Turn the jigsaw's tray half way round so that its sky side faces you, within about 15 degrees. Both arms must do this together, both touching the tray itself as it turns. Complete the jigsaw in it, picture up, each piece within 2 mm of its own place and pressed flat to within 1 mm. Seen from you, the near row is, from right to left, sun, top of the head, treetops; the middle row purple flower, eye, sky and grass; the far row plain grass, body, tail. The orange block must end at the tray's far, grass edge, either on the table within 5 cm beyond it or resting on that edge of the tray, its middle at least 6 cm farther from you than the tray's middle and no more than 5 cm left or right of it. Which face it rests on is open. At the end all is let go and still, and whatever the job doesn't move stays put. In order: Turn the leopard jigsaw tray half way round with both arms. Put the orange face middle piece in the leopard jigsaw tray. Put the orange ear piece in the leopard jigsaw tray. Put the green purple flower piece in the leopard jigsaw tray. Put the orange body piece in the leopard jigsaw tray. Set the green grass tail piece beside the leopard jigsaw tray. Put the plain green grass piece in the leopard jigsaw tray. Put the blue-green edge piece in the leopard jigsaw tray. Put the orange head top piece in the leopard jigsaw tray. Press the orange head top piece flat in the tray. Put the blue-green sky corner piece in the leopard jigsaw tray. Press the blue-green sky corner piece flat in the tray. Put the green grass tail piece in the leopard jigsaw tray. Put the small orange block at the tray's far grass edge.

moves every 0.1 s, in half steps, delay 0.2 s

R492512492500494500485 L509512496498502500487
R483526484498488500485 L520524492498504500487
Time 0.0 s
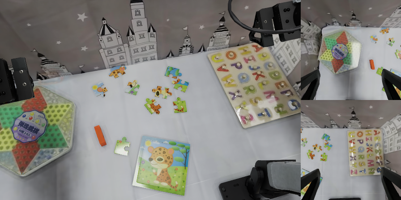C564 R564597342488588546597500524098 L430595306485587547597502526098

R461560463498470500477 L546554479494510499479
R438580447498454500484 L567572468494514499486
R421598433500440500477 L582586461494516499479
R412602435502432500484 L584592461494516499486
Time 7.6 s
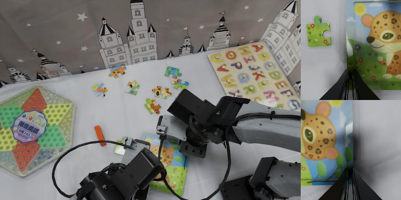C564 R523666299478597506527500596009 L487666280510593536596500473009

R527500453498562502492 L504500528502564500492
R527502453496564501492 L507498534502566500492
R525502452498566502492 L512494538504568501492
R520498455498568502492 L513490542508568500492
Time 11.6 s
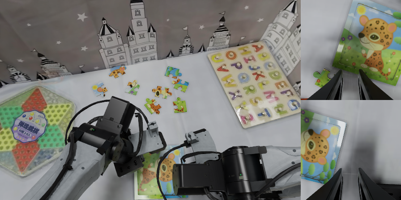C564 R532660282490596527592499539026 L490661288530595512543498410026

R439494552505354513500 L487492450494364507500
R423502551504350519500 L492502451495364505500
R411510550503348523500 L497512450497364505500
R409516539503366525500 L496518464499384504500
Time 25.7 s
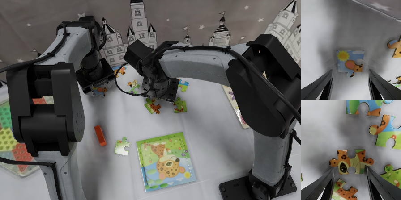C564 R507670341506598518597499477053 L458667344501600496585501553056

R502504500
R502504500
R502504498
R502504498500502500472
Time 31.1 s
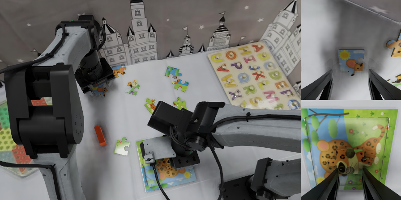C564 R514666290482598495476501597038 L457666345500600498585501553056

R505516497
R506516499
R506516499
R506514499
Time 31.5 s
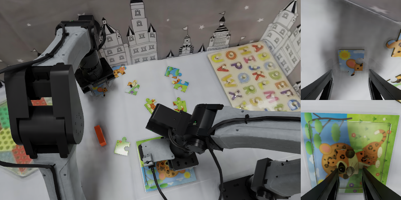C564 R513666289481598495474500597038 L457666345500600498585501553056

R506514499
R509510498
R509508498
R506506499
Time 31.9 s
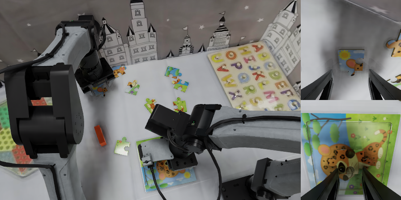C564 R512667289481598495476501597038 L457666345500600498585501553056

R504502501
hold
hold
hold
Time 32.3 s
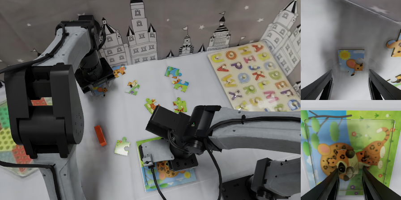C564 R513668289482598495476501597038 L457666345500600498585501553056

R500500500500500500514
R500500500500500502513
R500500500500500502510
hold
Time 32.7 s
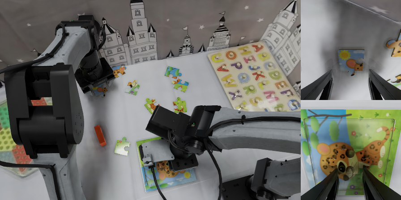C564 R513668289482598495476500597044 L457666345500600498585501553056

R498496502
R498496502
R498496502
R496496501
R498496502
R498496502
R498496502
R496496499
R496498499
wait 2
R498480500 L500504500
R498460500 L500510498
R501448506500508500500 L502516498
R503444515500516498500 L502522500
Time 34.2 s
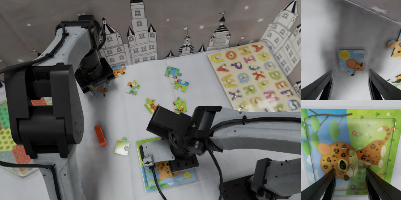C564 R513667289482598495476500597049 L457666344500600498585501553056

R517466534498546491500 L501520506
R529486554497572487500 L500518508
R537498574497596485500 L500516508
R538502586497610485500 L501516506
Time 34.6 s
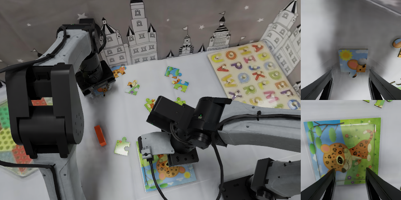C564 R512660292479598497487500599049 L457668343500600497585502553056

R537502592497616485500 L499514506
R535502594497620485500 L501512506
R535502592495622485500 L501510506
R537502592495622485500 L501508504
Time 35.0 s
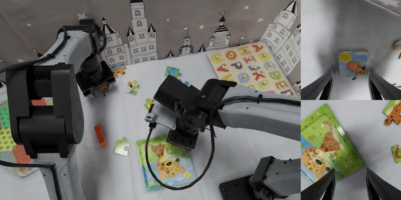C564 R518659305484599504538502592049 L457669344500600497585501553056

R539498593493622486505 L499508506
R541494591492622488505 L499508504
R542488589490624488500 L500506502
R543486585490624488500 L502504502
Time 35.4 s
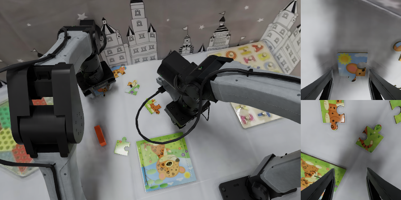C564 R521659319491599507584504554052 L457670344500600498585501553056

R543484581488624489500
R544486577486622491500 L500504502
R545486574486618491500
R543488567485616493500
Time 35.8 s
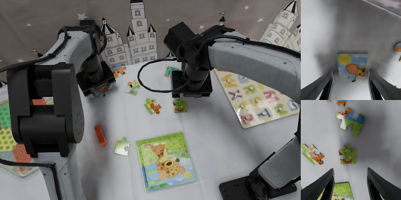C564 R525655335496600506600505497053 L457670344500600498585501553056

R535494545485592493500
R529500527487572493500
R521506505487544493500 L500504502
R515510495489526494500
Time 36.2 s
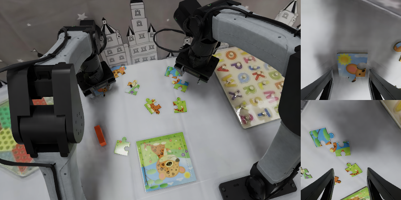C564 R530652347497600504585505447053 L457670344500600498585501553056

R511510494492514492500
R511510496493508492500
R511510498493506492500
R511510498493504492500
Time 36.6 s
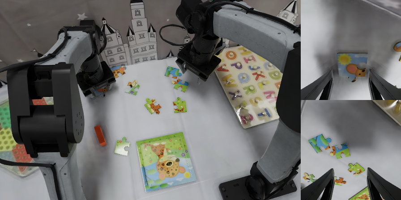C564 R531652347497600501577503437053 L457670344500600498585501553056

R511508498495504493500
R508504500497502493500
R508500502
R505500503 L500504502
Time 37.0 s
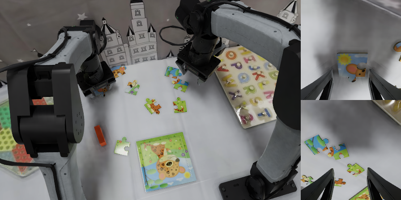C564 R531653347499600499576500435053 L457670344500600498585501553056

R506502501
hold
L500504502
hold
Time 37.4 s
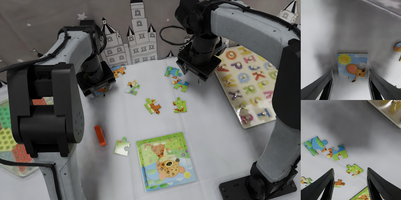C564 R532653347501600499576499435053 L457670344500600498585501553056

L500504502500498500470
L500502502500498500470
L500502500500498500484
L500502498500500500489
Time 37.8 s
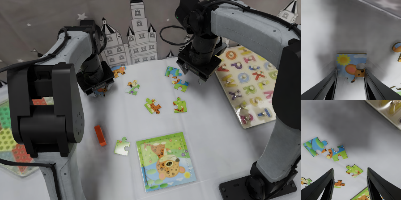C564 R532653347501600499576499435053 L458670344501600498585501553041

L500484498500500500489
L498464498500500500489
L500448498
L503432497500504500490
L515438487502526500490
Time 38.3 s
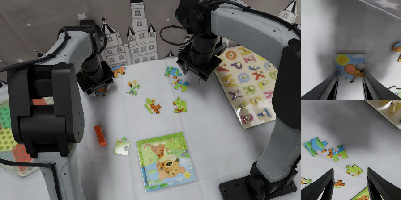C564 R532653347501600499576499435053 L458670344501600498585501553038

L526452473502546500490
L545458453502574500490
L558458443504596499490
L562458444509610498490
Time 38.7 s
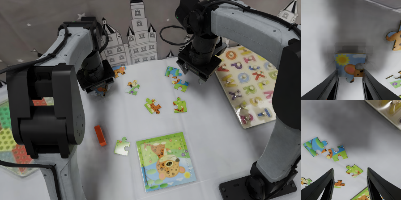C564 R532653347501600499576499435053 L460667342501600495590502544038

L562460452513616497490
L561462456513618497490
L560466458513620495490
L560466458513620495490
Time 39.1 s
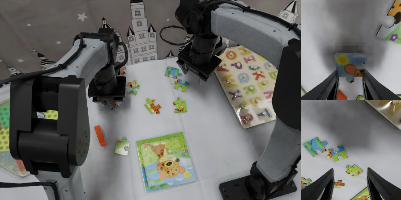C564 R532653347501600499576498435053 L470665330500600492600500494038

L560468458511620494490
L562468459511620494490
L563470457511620494490
L562472452511620494490
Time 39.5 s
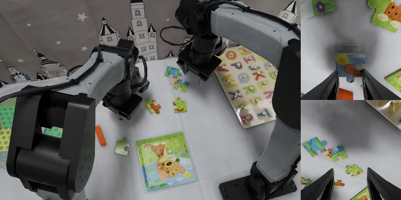C564 R532653347501600499576498435053 L480665321499600493580497440038

L562470452510620494490
L561472454510620494490
L563472455510620494490
L562474450508618493490
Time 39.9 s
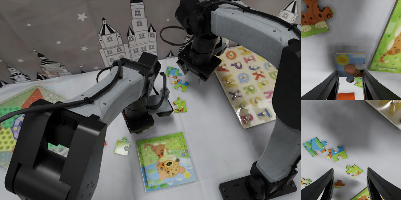C564 R532653347501600499576498435053 L490664311497600494532495406038

L563474448508618493490
L563474448508618492490
L561476448506618491490
L561476448506618491490
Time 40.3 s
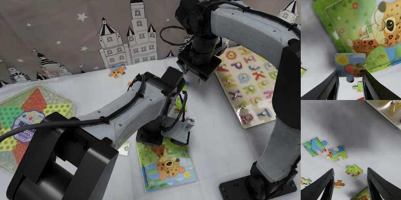C564 R532653347501600499576498435053 L499664303496600495481494402038

L563476448506618493490
L561488448504614493490
L558498449504610493490
L543506462504588493490
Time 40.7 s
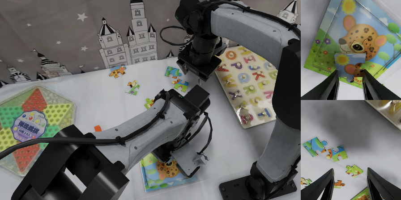C564 R532653347501600499576498435053 L510664292496600497425495434038

L533512472503566495490
L520510486501540494490
L514508493501522496490
L507502495501512496490
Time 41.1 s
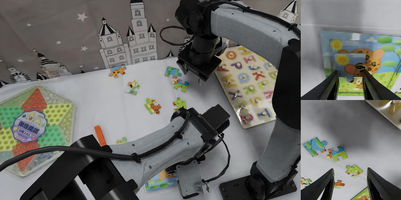C564 R532653347501600499576498435053 L517666285497600499404497471038

L505496497501508496490
L503494497
L503492497
L501492496
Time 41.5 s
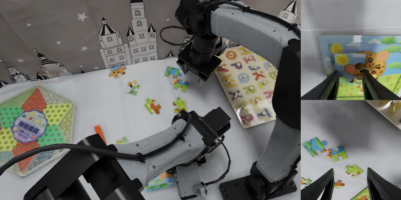C564 R532653347501600499576498435053 L518668285498600499403498476038

L501492496
L501492496
L501492496
L501492496
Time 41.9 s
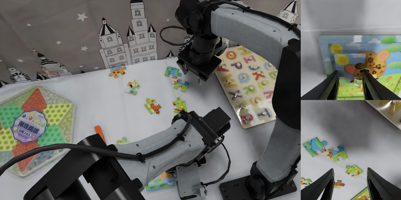C564 R532653347501600499576498435053 L518668285498600499403498478038

L500492498
L502492498
L500494498
L500496498
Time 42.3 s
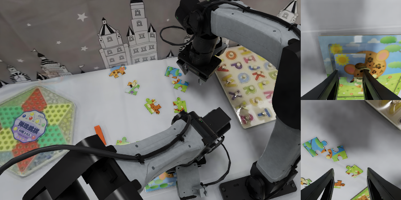C564 R532653347501600499576498435053 L518667285498600500402498479038

hold
hold
hold
L505500495
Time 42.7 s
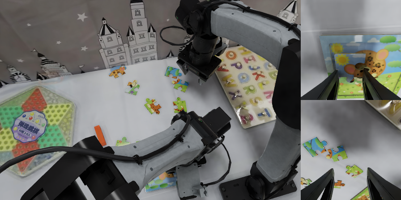C564 R532653347501600499576498435053 L518667285499600500402499479038

L510502492
L512504490
L514506491
L513508495
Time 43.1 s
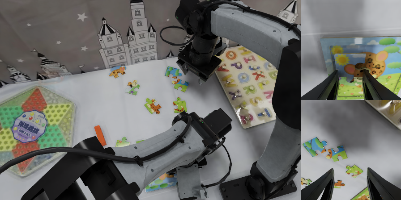C564 R532653347501600499576498435053 L519667284499600499402498480038

L513508497
L510508500
L508508502
L507508504
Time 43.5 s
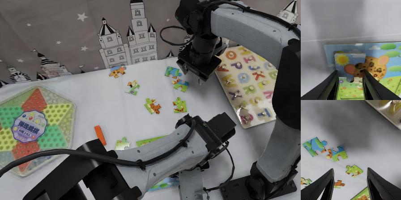C564 R532653347501600499576498435053 L520667282499600499402498480038

L507508504
L507508504
L507508504
L507508504
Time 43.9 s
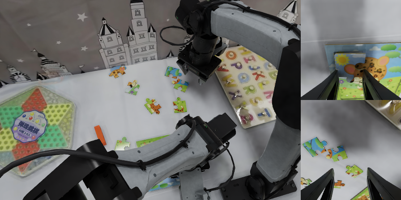C564 R532653347501600499576498435053 L520667282499600499402498480038

L505508505
L505506505
L505502503
L503498503
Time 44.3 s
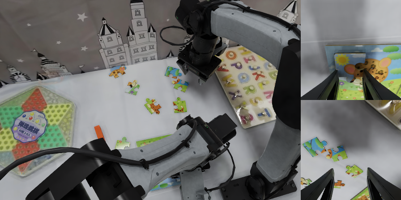C564 R532653347501600499576498435053 L520668282498600499402498479038

hold
hold
hold
hold
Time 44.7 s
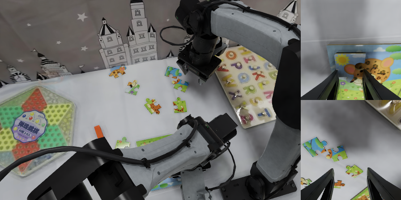C564 R532653347501600499576498435053 L521668283499600499402499479038

L495500505500502500490
L492500510500504500490
L492500510
L498500502
L503500495
L503500495
hold
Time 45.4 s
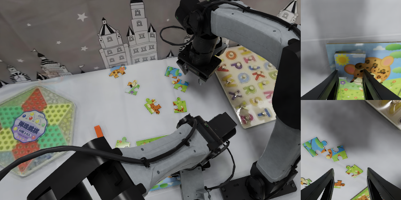C564 R532653347501600499576498435053 L521668283499600499402499480038

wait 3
L500500498500500500514
L500500498500500500513
L500500500500500500510
hold
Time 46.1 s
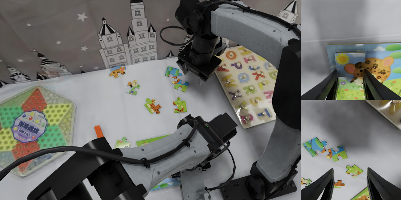C564 R532653347501600499576498435053 L521668283499600499402499480045

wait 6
L500480500
L500462500
L494440499500494502500
L484426497500486502500
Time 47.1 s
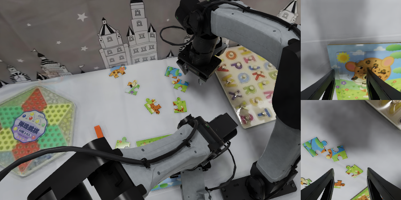C564 R532653347501600499576498435053 L521667283499600500402499480050

L462430496500458502500
L446442496497434503500
L429464499497408503500
L422482499495394505500
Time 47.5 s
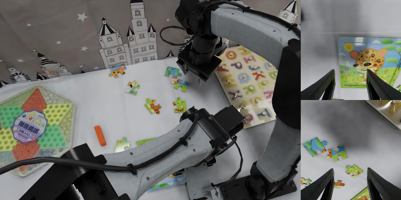C564 R532653347501600499576498435053 L521658284501600501404501471050

L419494496495386505500
L419498496495382503500
R486502499502496500500 L423498497497380503500
R472506498502494498500 L425496498498380502500
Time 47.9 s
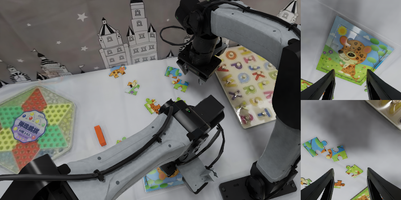C564 R532653347501600499576498435053 L511655286500600500430500429050

R433516497507484495500 L428496500500378502500
R398526496510478494500 L428498500500378502500
R369532502514472491500 L429498499498378502500
R359528510520472492500 L429498499500380502500
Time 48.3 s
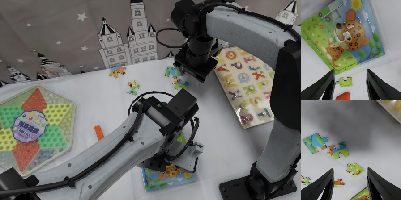C564 R528654345502600499579498439053 L500655287499600499482499402050

R359516516524474493500 L429498499500380502500
R364510515526474493500 L429498499500380502500
R370510514524476493500 L429500499500380502500
R375516511524476493500 L429500499500380502500
